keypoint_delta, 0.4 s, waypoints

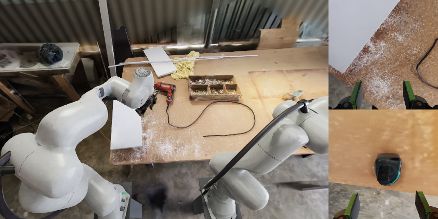R 908 1006 432, -1 100 -1, 97 2 23, 81. L -123 848 538, -6 100 5, 69 0 72, 60. Camera 1112, -2 84 55, 100 3 0

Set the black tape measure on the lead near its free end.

R500587501507501501498499499 L500500500497500497503500503
